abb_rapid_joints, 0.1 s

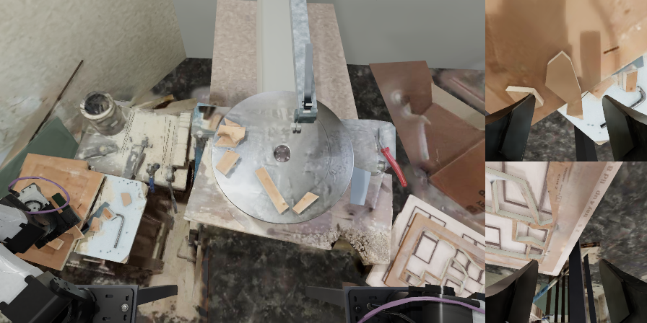R joints -98 156 66 2 0 5, -39 -600 -251, 0 -3 -100, -97 23 -1, 70. L joints 50 164 50 47 7 12, 198 525 -279, 34 23 -91, 59 -81 2, 78. Camera 55 1 738, 32 0 -95, 1 -100 0
T_ROB_R: MoveAbsJ [-98.4,156.2,66.0,1.8,-0.2,4.7], vmax, fine, tool0;
T_ROB_R: g_MoveTo 70.4;
T_ROB_L: MoveAbsJ [50.0,163.8,49.6,47.3,6.6,12.3], vmax, fine, tool0;
T_ROB_L: g_MoveTo 77.8;

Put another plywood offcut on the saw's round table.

T_ROB_R: g_MoveTo 70.5;
T_ROB_L: MoveAbsJ [49.9,163.2,49.5,49.0,6.3,12.5], vmax, fine, tool0;
T_ROB_L: g_MoveTo 77.7;
